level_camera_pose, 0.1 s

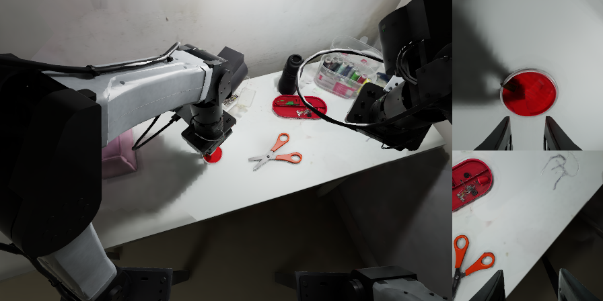R 248 381 225, 22 91 35, 86 0 -52, 40. L -43 519 253, -1 100 -2, 66 2 75, 26. Camera 569, -2 91 42, 100 2 0
R562595306522591535586500448040 L489630313499600498566502575026

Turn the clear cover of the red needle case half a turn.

R562595306522591535586500448042 L489632314499600499566502575026
